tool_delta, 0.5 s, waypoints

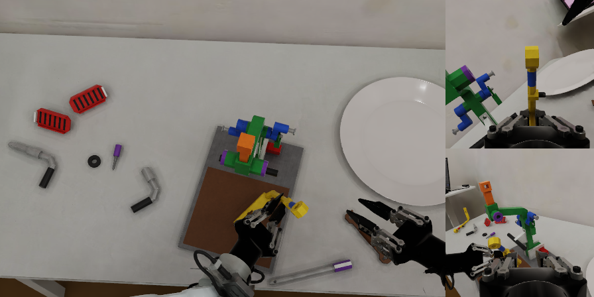R 231 871 288, -67 37 64, 73 16 67, 33. L 114 969 340, 53 24 82, 66 48 -57, 12. Camera 1092, 0 91 42, 100 0 0

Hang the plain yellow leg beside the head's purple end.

R500500500500500500501 L500485509510488469488
